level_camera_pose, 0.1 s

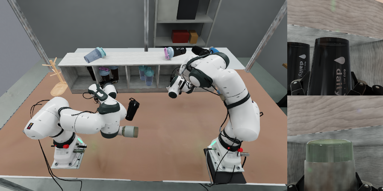R 343 838 1099, 33 20 92, -94 1 34, 86. L -372 836 1073, -36 25 90, -93 3 -38, 77. Camera 967, -1 70 71, 100 1 0
R586710525533520592406501534086 L407709518464525590407503462077

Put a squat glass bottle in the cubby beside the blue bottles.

R585711525533520592406500533045 L407709520466524591407503464037
